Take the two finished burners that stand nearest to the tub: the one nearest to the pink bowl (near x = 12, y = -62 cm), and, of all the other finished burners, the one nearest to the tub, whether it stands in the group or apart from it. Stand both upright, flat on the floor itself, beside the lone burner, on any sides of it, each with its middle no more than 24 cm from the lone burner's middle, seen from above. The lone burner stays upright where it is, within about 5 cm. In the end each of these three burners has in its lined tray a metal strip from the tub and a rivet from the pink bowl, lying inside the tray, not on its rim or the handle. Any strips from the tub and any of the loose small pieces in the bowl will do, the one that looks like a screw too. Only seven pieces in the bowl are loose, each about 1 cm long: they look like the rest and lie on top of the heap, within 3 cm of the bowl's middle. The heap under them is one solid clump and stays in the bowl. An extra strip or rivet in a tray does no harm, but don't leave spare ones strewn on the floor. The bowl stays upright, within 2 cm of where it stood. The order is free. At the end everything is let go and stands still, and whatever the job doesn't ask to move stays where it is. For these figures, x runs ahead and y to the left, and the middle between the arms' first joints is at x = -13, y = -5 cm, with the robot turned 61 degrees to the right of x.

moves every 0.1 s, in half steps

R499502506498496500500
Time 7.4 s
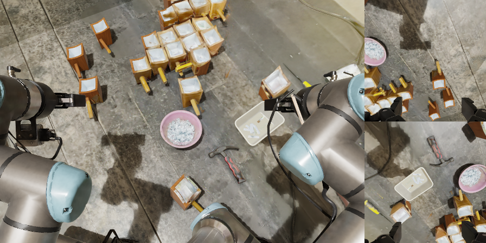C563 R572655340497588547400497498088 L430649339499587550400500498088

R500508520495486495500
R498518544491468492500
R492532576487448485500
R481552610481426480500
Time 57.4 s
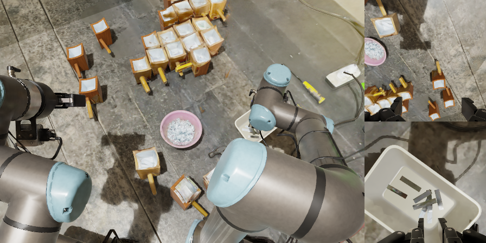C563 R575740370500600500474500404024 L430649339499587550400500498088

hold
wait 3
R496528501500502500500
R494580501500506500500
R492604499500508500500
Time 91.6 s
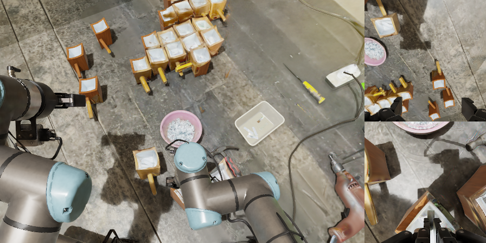C563 R509732304500600500600500501009 L430649339499587550400500498088

R500504500500500500514
R500502500500500500509
R500500502500500500509
R500500502500498500509
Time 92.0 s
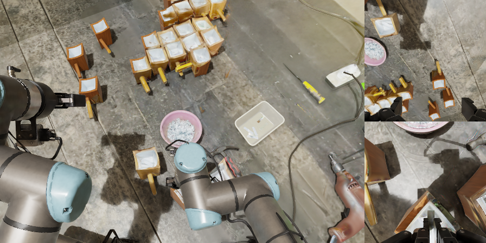C563 R509732304500600500600500501016 L430649339499587550400500498088

R500482502500498500508
R500466502
R500452500
R500444500
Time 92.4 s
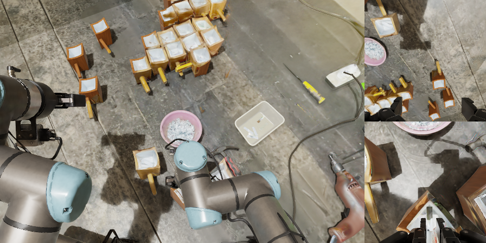C563 R509729304500600499600500501018 L430649339499587550400500498088

R500454500
R500468500
R500480500502502500506
R500490500502502500506
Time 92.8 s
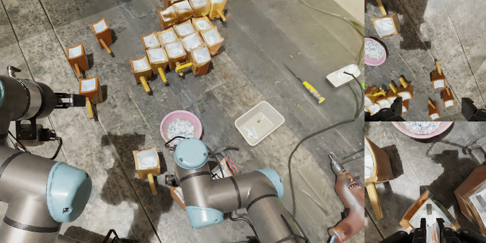C563 R509725304500600500600500501018 L430649339499587550400500498088

R500494500500502500506
R500496500500502500506
hold
hold
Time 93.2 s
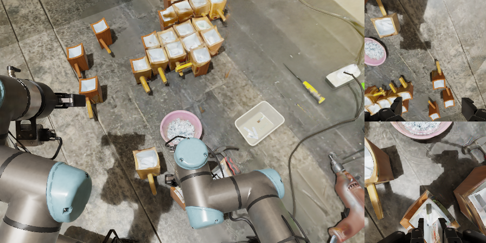C563 R509724304500600500600500501024 L430649339499587550400500498088

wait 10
R498498512
R493496546500506500500
R484494597500516500500
R474498656500526500500
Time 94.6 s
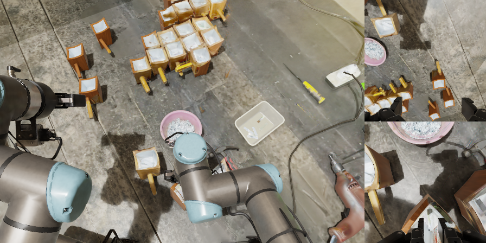C563 R508724309500600500600500498024 L430649339499587550400500498088

R467512707500534500500
R462534745500540500500
R471534698500532500500
R471554704500532500500
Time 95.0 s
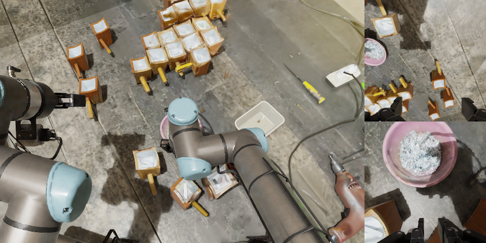C563 R504726334500600500599500484024 L430649339499587550400500498088

R475570697500532500500
R477580687500530500500
R481574653502526500500
R488554606502518500500
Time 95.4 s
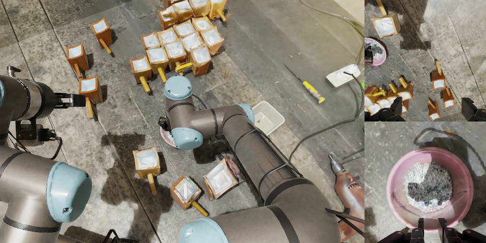C563 R501735355500600500596500472024 L430649339499587550400500498088

R492534564500512500500
R498518534
R499508518
R500504508
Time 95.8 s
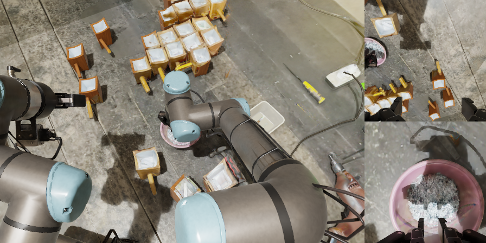C563 R501738361500600500595500469024 L430649339499587550400500498088

R499502504
hold
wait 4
R500526500
R502576500
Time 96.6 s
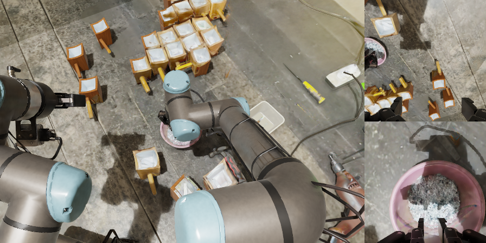C563 R501739361500600500595500468024 L430649339499587550400500498088

R502602498502502500500
R502590498
R503566496
R502538498
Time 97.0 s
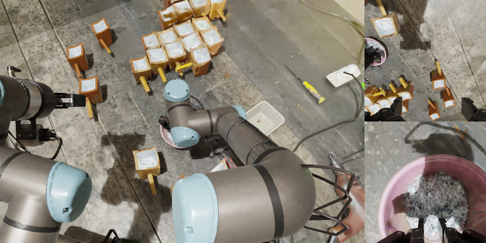C563 R501749361500600500595500468024 L430649339499587550400500498088

R500520498
R500510498
R500506498
hold
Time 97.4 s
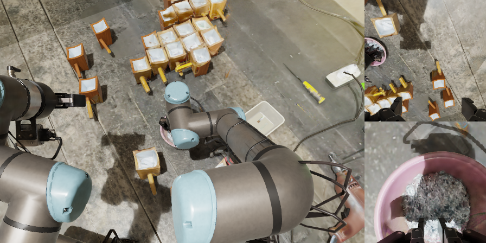C563 R501751361500600500595500468024 L430649339499587550400500498088

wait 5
R500502502
hold
R500504502
R500506502
R500506502
